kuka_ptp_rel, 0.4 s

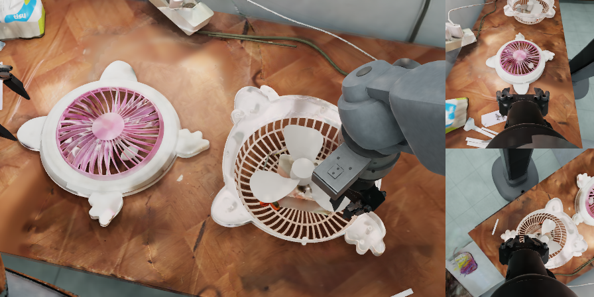R joints 51 65 -119 103 12 9 -42, 425 -186 122, 0 0 -100, 41 91 0, 15. L joints -38 -14 115 -86 -42 3 45, 409 393 59, 13 -41 -90, -96 -29 0, 86. Camera 16 -161 986, 45 19 -87, 39 -92 0

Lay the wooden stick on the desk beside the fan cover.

R: PTP_REL {A1 -3.67, A2 4.78, A3 5.08, A4 -5.58, A5 -1.56, A6 4.06, A7 -2.75}
R: GRIP(15.8)
L: GRIP(85.7)
